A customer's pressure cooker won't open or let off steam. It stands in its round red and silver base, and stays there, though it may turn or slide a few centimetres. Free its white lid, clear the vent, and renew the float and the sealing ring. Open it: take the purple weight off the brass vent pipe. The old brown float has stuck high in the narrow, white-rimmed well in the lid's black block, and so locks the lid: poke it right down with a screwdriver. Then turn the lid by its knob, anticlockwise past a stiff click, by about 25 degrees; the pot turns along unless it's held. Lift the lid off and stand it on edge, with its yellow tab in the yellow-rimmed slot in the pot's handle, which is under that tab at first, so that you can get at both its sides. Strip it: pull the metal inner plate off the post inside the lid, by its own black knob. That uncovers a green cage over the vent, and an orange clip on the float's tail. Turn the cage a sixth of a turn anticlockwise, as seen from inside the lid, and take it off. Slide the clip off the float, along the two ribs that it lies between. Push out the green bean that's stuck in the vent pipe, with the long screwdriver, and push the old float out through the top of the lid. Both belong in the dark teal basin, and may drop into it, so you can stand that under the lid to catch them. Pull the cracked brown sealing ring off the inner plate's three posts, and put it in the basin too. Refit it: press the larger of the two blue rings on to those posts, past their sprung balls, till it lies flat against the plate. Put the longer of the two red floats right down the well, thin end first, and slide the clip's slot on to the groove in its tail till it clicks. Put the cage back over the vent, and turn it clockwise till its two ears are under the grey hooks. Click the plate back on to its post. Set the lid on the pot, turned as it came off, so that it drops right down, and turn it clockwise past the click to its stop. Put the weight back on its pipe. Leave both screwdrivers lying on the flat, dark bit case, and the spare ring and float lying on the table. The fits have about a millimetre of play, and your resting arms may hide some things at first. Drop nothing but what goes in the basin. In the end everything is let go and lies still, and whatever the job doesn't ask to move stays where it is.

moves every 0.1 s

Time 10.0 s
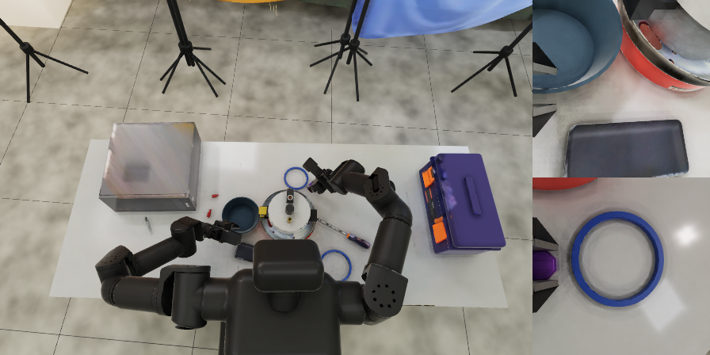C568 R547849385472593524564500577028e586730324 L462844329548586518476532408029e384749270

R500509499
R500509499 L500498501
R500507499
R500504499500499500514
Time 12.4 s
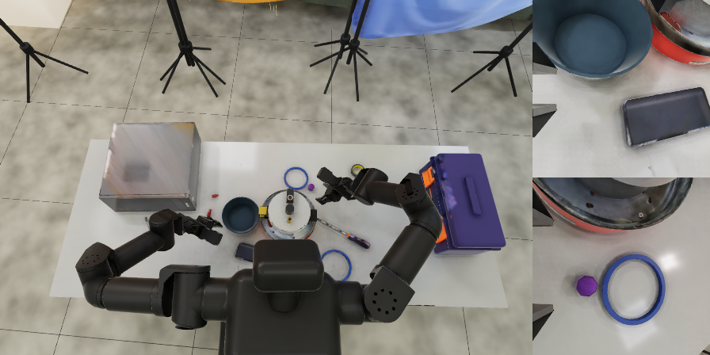C568 R555837371456587521546502589073e606720315 L441836329542590511459530414029e378735269

R512488477502491506500e527497479 L460503504500507507500
R509492484501494503500e519499484 L473502504501505504500
R502491486501495505500 L472503503501505505500
R499488482502491506500 L467503502500507506500
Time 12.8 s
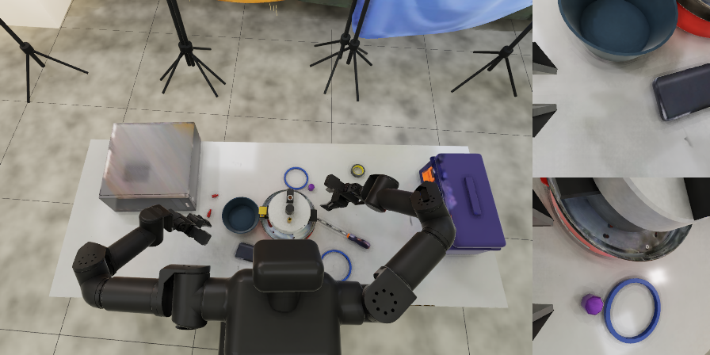C568 R557833363448583517535502594073e614719309 L429837330537593508449527418029e377733269

R503488479502491506500 L460503504500507507500
R502492485501494504500 L472502504500505504500
R499492485500494504500 L473502503500505504500
R495489481501491506500 L467503503501507506500
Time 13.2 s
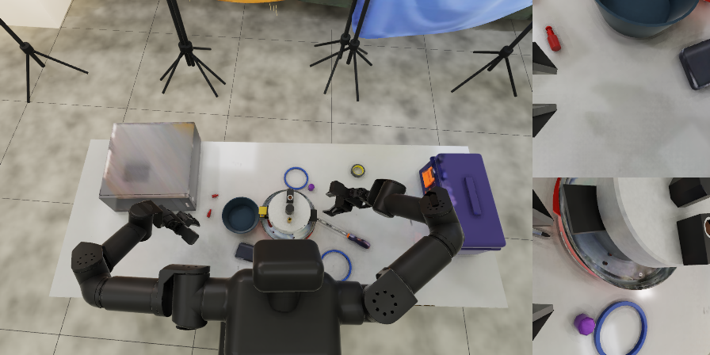C568 R557829356440579512524503597073e618718304 L416837331531595505440524424029e377732270

R496488478502491507500 L462504504501507506500
R498492485501494504500 L475502503500505504500
R495492485501494504500 L475502503500505504500
R491489481502492506500 L469503503500507505500
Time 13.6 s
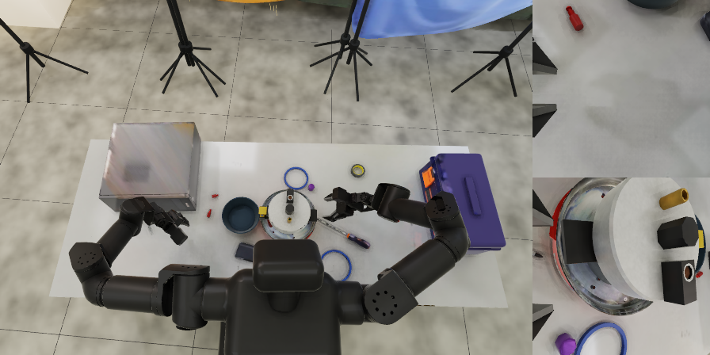C568 R554825349433574507512501599073e621717301 L404838332525597502431519430029e377733271

R491489477502491506500 L462503504500507506500
R494493485501494504500 L475502504501504504500
R497497495e504503494 L475502504501504504500
Re503503495 L469503502500507505500
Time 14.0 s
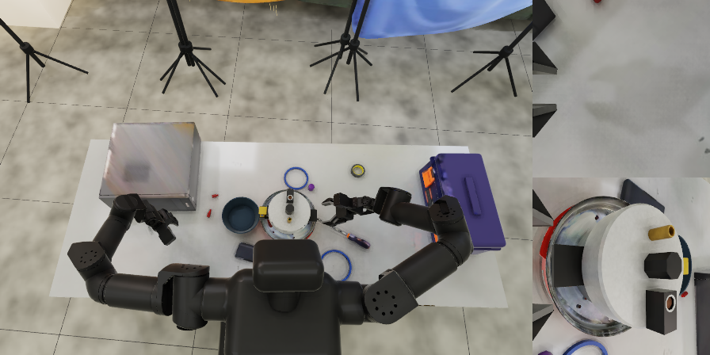C568 R552822344429571503505500600073e622718299 L394839333519598501425515436029e378734273

L463503504500508506500
L476502504500505504500
L476501504501504503500
L469502503501507505500
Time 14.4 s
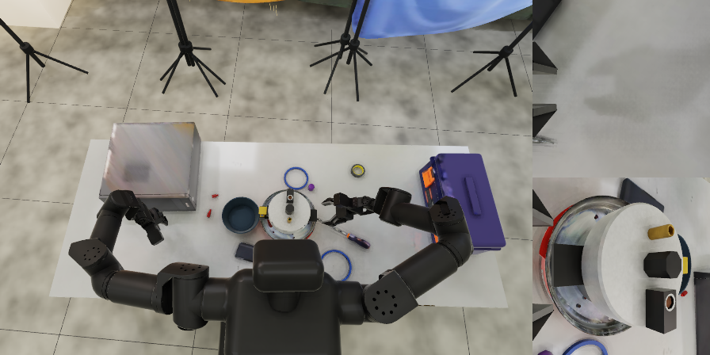C568 R552822344429571503505500600073e623718298 L379840334511599500417509445029e380737278

L465502503500507506500
L477502504500505503500
L481502503500503503500
L481502502500504503500
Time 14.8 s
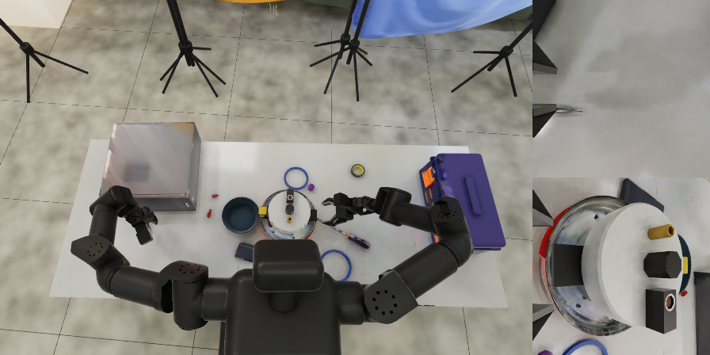C568 R552822344429571503505500600073e623718298 L369841336505600500412505452029e382738282

L483502501500504503500
L487502501500503502500
L490502500499502502500
L491501500499502502500
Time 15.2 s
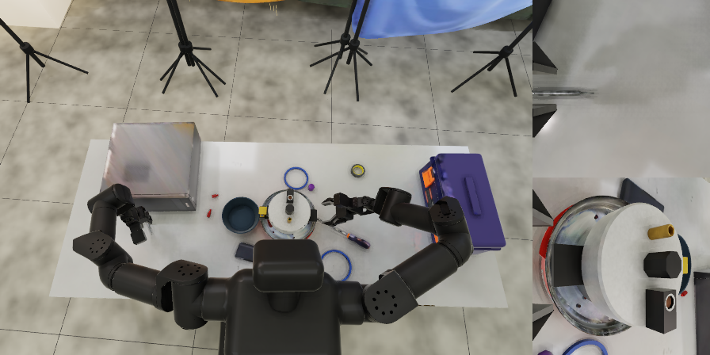C568 R552822344429571503505500600073e623718298 L363841337502600500410502456029e383738285

L493501500
L493502499500501501500
L494502499500502501500
L494502499
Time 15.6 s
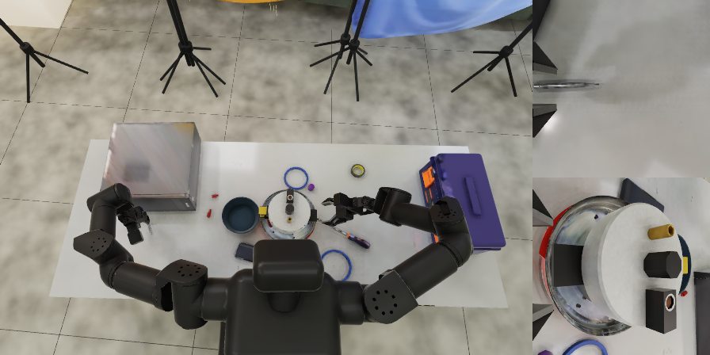C568 R552822344429571503505500600073e623718298 L360841337501600501409501458029e384738286

L495502500499501501500
L497502499
hold
hold
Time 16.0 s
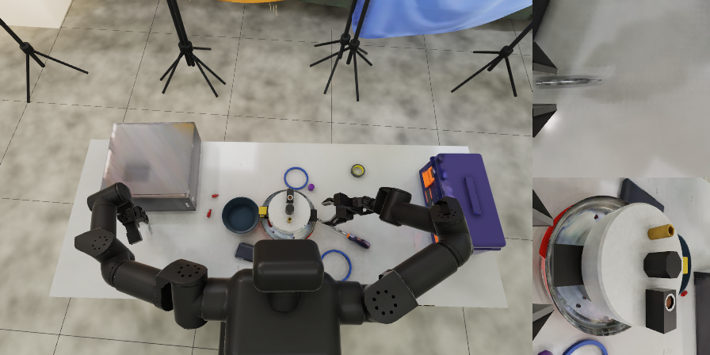C568 R552822344429571503505500600073e622718298 L359841337500600500409500458029e384738287

hold
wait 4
R492508500500500500495 L505509500501498501490
R486515500500500500495 L509517500502496501490
R485516499 L510518498502496500493
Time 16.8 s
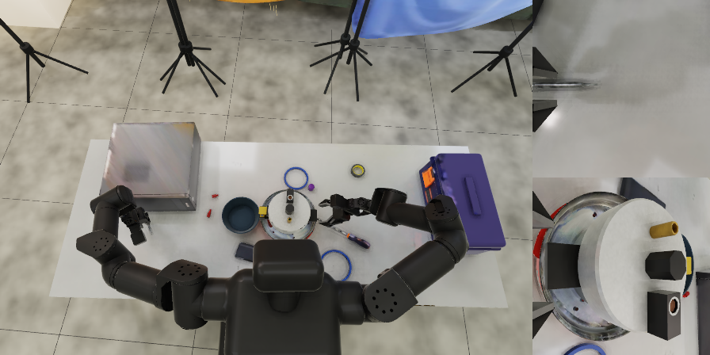C568 R549826344429571503505500600069e621720301 L361845337499600502411500455021e385740286

R488513500 L506515498
R490510500 L503513499
R491508500 L501511500
R494505501 L500507499
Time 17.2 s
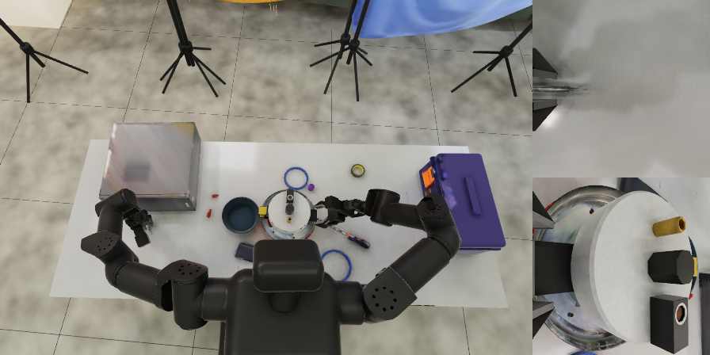C568 R545830343429571503505501600068e618723303 L362850336499600502411500454020e386743286

R497502501501500500460 L500505501
R498500502501500500460 L500506500
R499500501500500500460 L500507500
R499500500500500500460 L499507500
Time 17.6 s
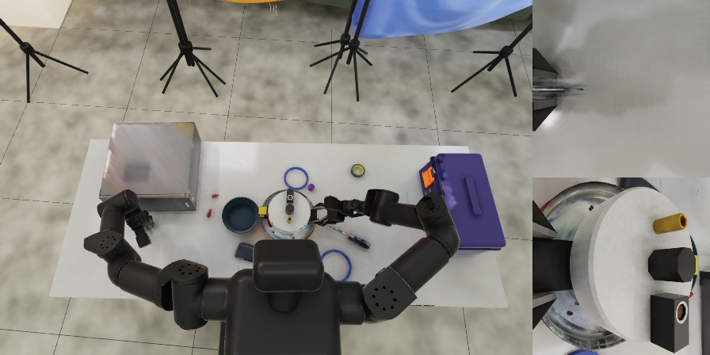C568 R545830344429571504506500600052e617724304 L362853336499600502411500454020e387744287

R499500500500500500460 L500506501
R499500500500500500460 L500503501500500500480
L500501501500500500480
L499500500500499500490
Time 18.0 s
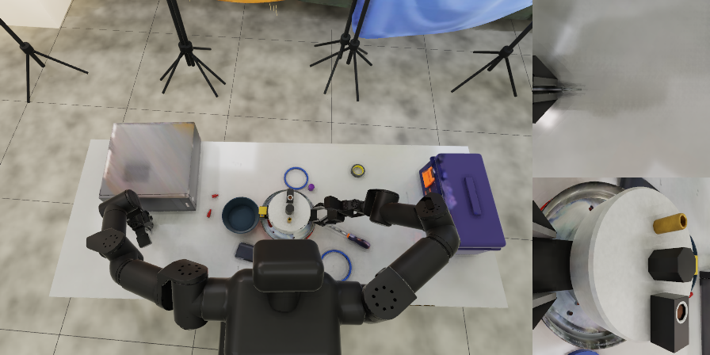C568 R545830344430571504506500600052e617724304 L362854336499600502411500454008e388745288

L500500500500500500492
L500500500500500500492
L500500500500500500492
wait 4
L510484501499498498492
L520467501498495496492
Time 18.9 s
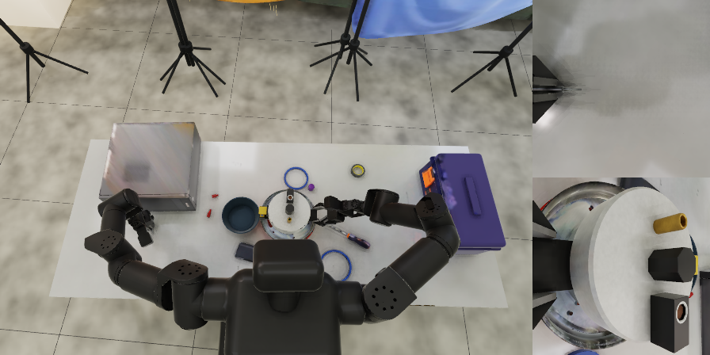C568 R545830344430571504506500600052e617723304 L366850336501600500413501452008e387744287

L526470502499494493492
L530481501498494492492
L534487500497493492492
L520492500499495495492
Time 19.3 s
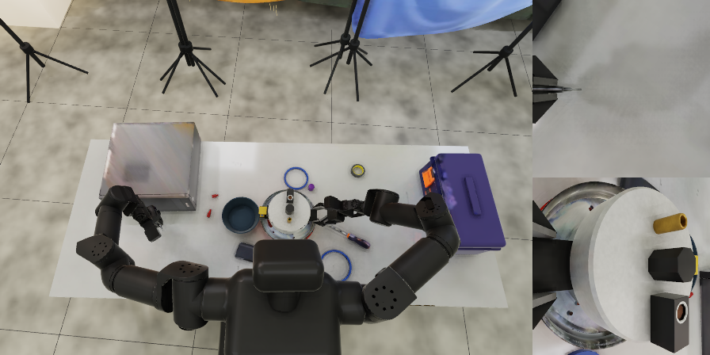C568 R545830344430571504506500600052e617723304 L378842337512599498418508444008e384741282

L518492499498496495492
L527488500497494494492
L533486502497493492492
L519492499498496495492
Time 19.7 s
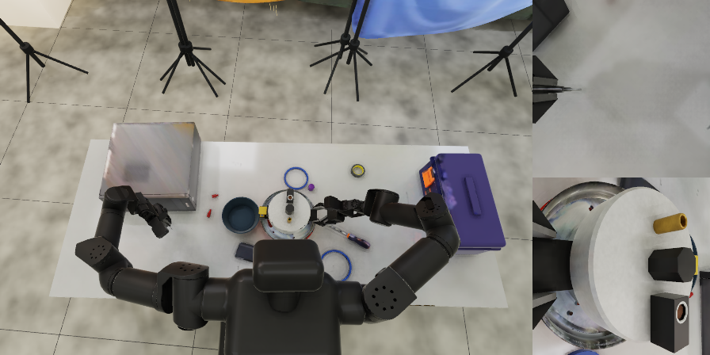C568 R545830344430571504506500600052e617723304 L389838337521598495424513437008e383741280

L518492499498495496492
L527488500497493494492
L533487500497494492492
L520492499498496495492
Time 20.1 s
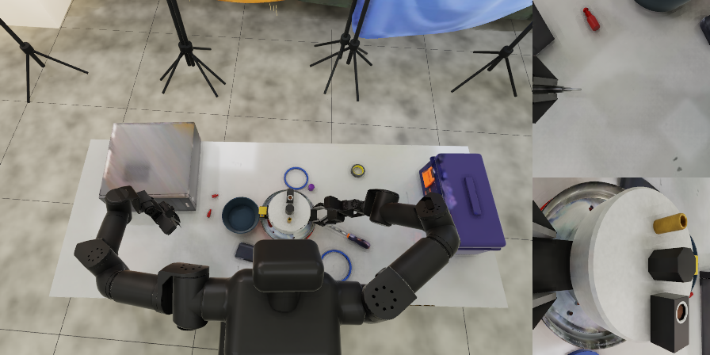C568 R545830344430571504506500600052e617723304 L400833337530595493431517430008e382740277

L520492500498496495492
L528488502497494493492
L533487503497494492492
L519492501498496496492
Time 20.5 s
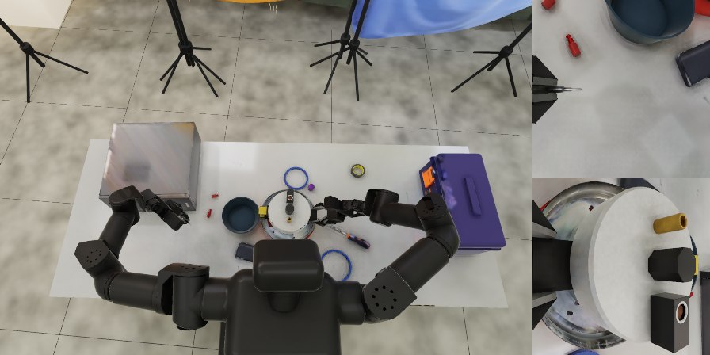C568 R545830344430571504506500600052e617723304 L410829338539592492438520424008e381740276

L520492501498496495492
L528489503497494493492
L534487503497494492492
L521492501498497495492
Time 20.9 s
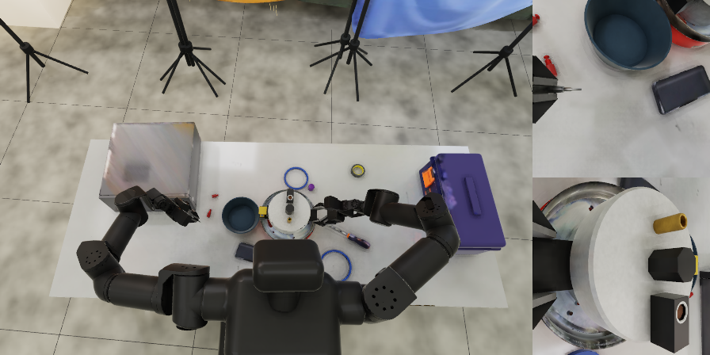C568 R545830344430571504506500600052e617723304 L422825338548587492446522419008e381740275

L520492502498497495492
L528489505497495493492
L535487505496495491492
L522493502498497495492
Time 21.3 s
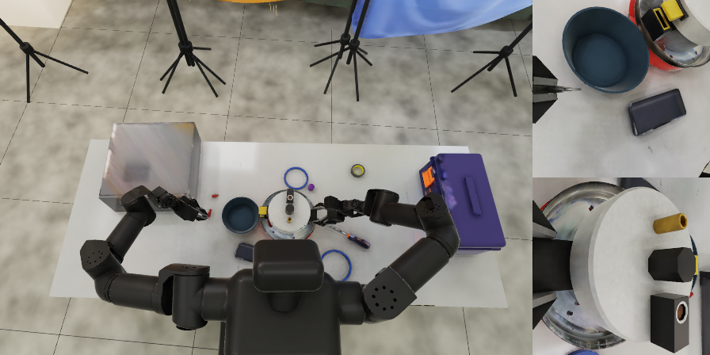C568 R545830344430571504506500600052e617723304 L432821340556582492453523415008e381741275

L522493503498497495492
L529490504497495493492
L535487506496494491492
L522492503498497494492
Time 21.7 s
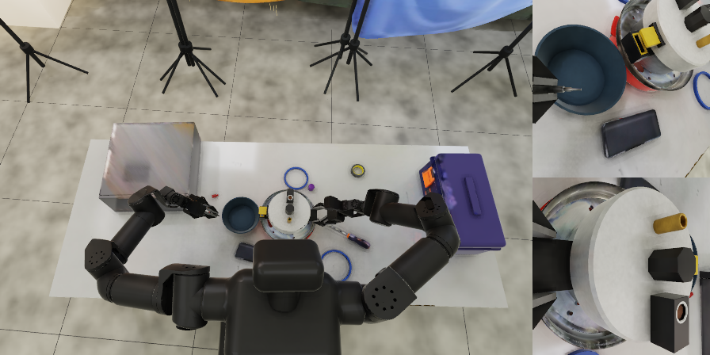C568 R545830344430571504506500600052e617723304 L443817341564576492461523411008e382743275

L522492503498497494493
L529489505497495493492
L536487505497495491492
L522492503498497494492
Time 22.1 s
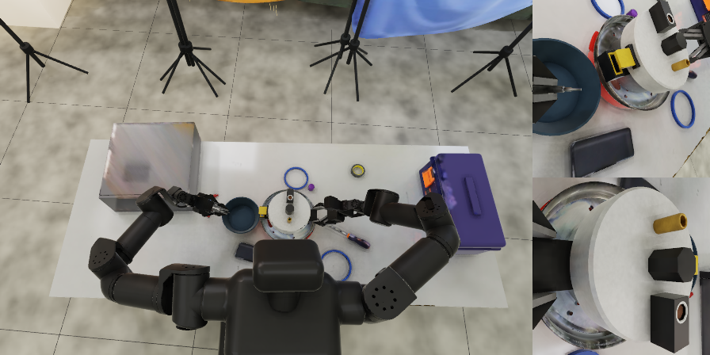C568 R545830344430571504506500600052e617723304 L454814343572569493469523408008e384746275

L522492504497496495492
L529489506497494493492
L536486506497494491492
L521492503498497494492
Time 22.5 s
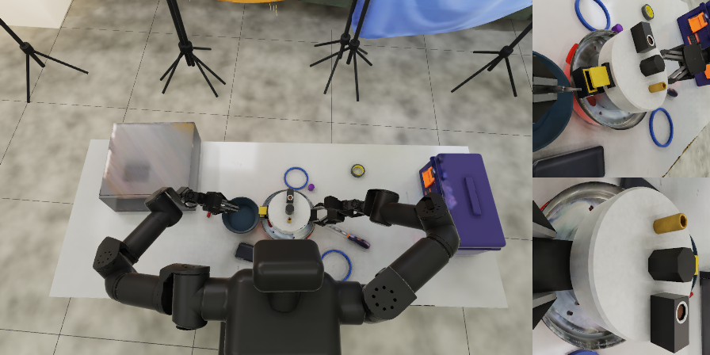C568 R545830344430571504506500600052e617723304 L465810345578562496478521405008e386749276

L522492504498497494492
L528489507497494493492
L535486507497493491492
L522491504498496495492
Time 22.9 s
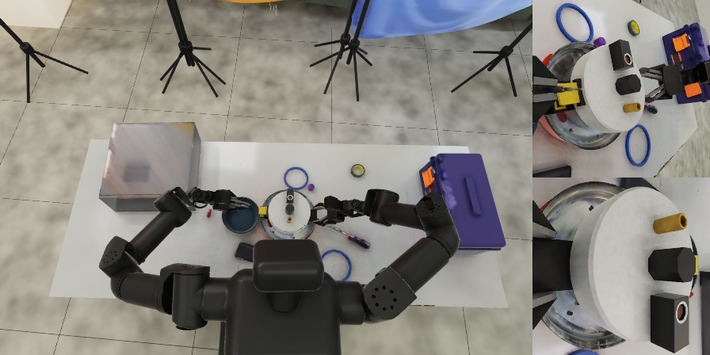C568 R545830344430571504506500600052e617723304 L476806347584555500488519403008e388753277

L521492503498496495492
L528489507497494493492e511516500
L535487507496494491492e515519500
L522491505498496494492
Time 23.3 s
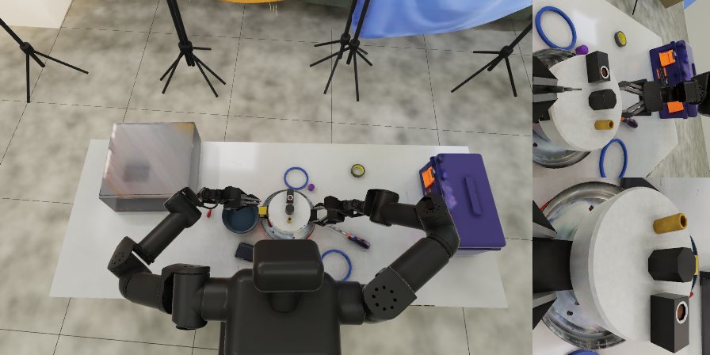C568 R545830344430571504506500600052e617723304 L487802350588547505497516401008e393758277

L521491505498496494492
L528489508497493493492
L535486507497493491492
L521491503498496494492
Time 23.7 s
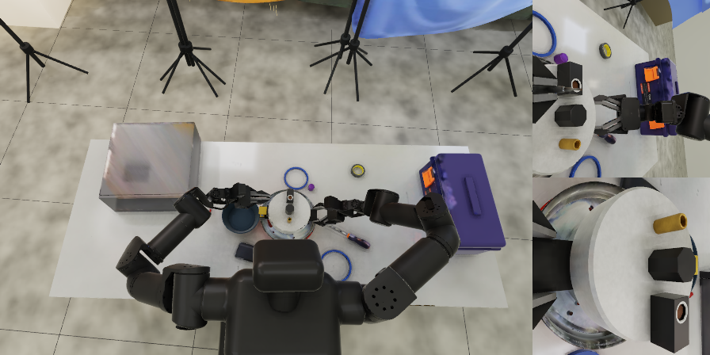C568 R545830344430571504506500600052e617723304 L496798353591540511506513401008e397762278

L521492504498496495492
L528490508497493493492
L535486507497493491492
L521492503498496495492
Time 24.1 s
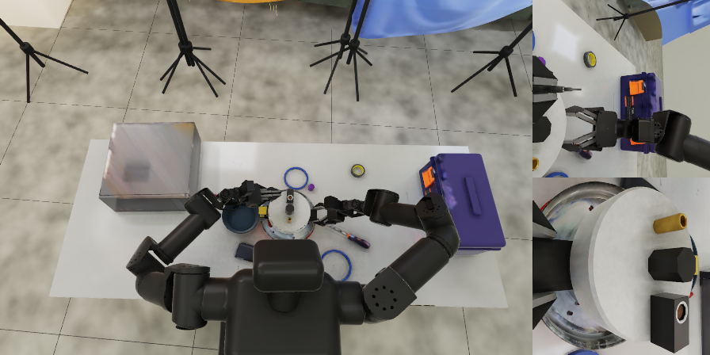C568 R545830344430571504506500600052e617723304 L508794355593531518517508402008e403768279

L520493502497497495492
L522492506497495494492
L523491505498496494492
L518493503498497495492
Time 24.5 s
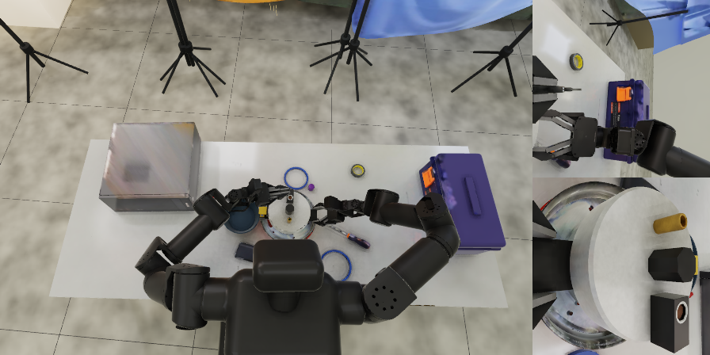C568 R545830344430571504506500600052e617723304 L516791357594525523523504403008e408772279

L515495503498497496492e514510498
L508498502499498498492e509507497
L503504501499498499492
L502507501
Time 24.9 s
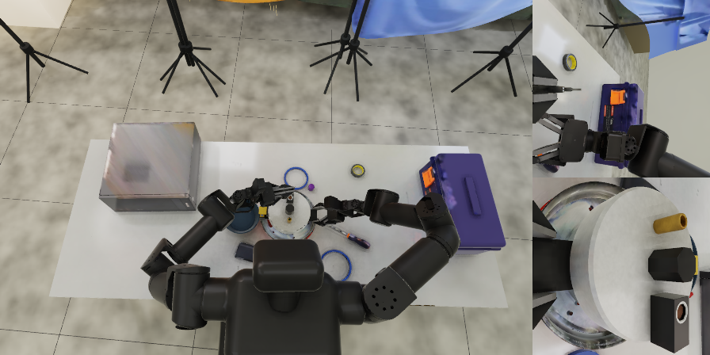C568 R545830344430571504506500600052e617723304 L520791358594522525526501403008e412774279

L503508501
L503507501499499499492
L503507501
L503508500
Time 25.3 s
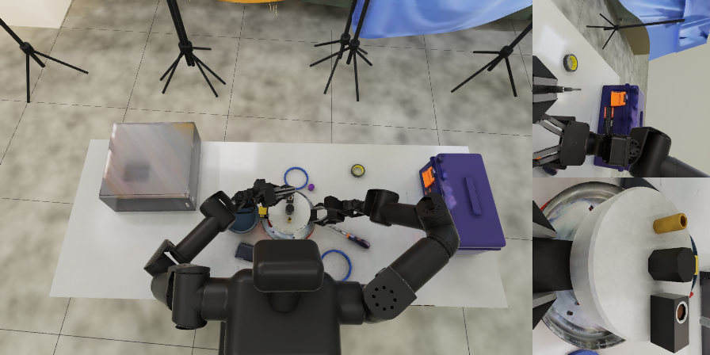C568 R545830344430571504506500600052e617723304 L521793358594522526527501404008e414775278

L502507500500500499492
L501505499
L500503499
hold
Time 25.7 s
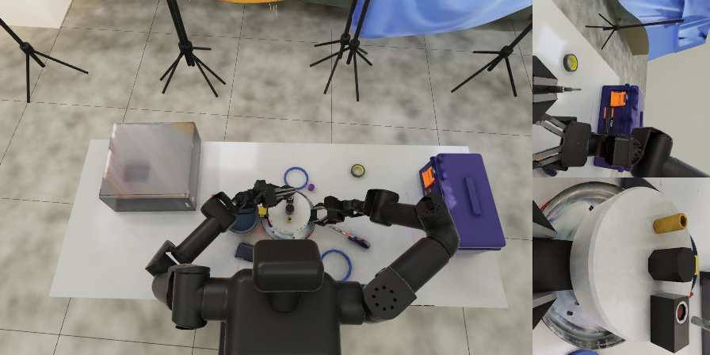C568 R545830344430571504506500600052e617723304 L521795358594521526527501404008e415776278

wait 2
L500504498
L500506497
L500507497
L500505498
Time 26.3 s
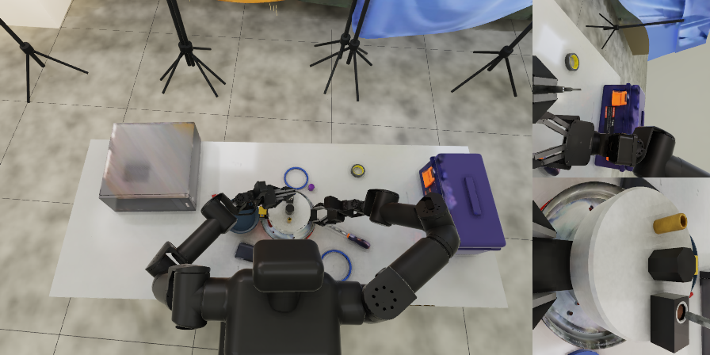C568 R545830344430571504506500600052e617723304 L521796358594521526527500404008e415776277

L500505499
L501507499
L501508499
L500508499
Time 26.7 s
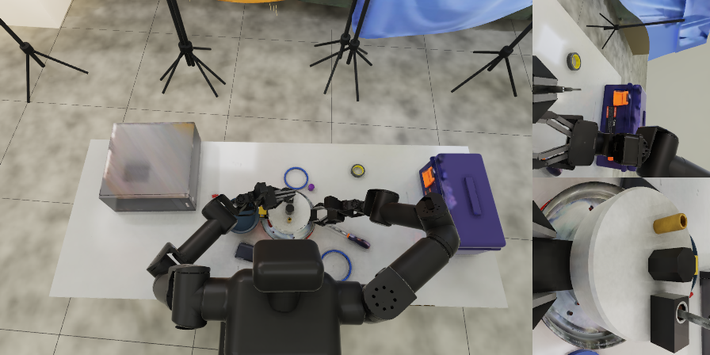C568 R545830344430571504506500600052e617723304 L521798358594521526527501404008e416776277

L499508499
L499510499
L500510499
L500510499
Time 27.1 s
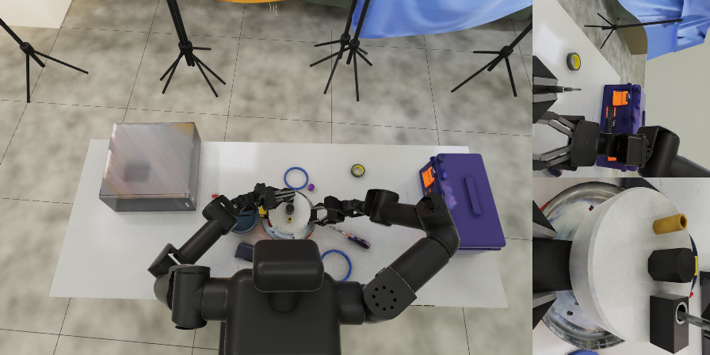C568 R545830344430571504506500600052e617723304 L521800358595519526526501404008e416777277

L500509499
L500500500500500500492
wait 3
L500503500
L499504499
L499505499
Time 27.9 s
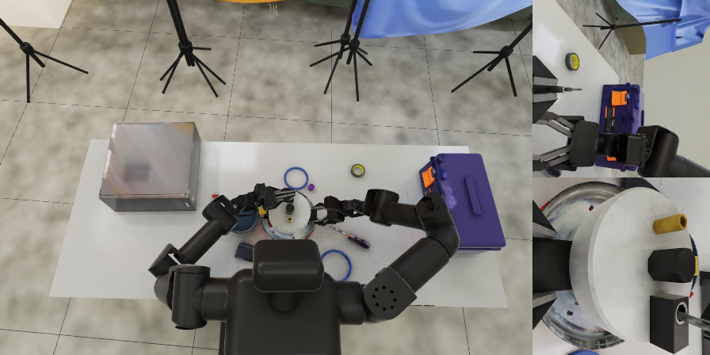C568 R545830344430571504506500600052e617723304 L522800358595519526526501404008e417777277

L499506499
L498507499
L498508499
L498508499
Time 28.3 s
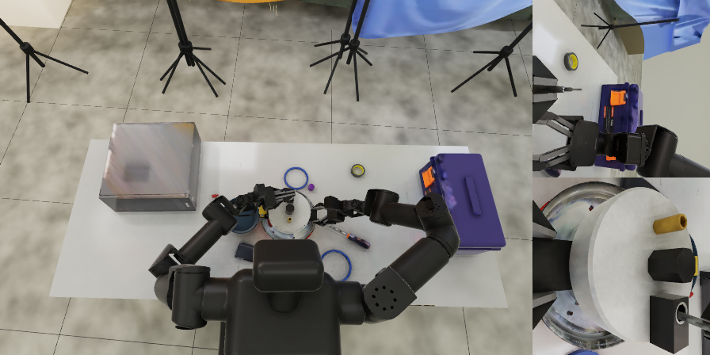C568 R545830344430571504506500600052e617723304 L521800358595518526526502403008e417777277

L497509499
L498509499
L498509499
L498509499
L498509499
L498509499
L498509499
L498509499
L498509499
L498495499
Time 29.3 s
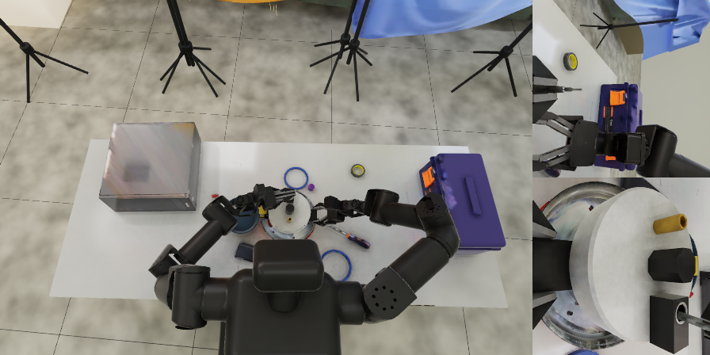C568 R545830344430571504506500600052e617723304 L521800358595518526526502403008e416777277

L498481499
L494478493499502505492
L490481490501503508492
L485492484501504513493
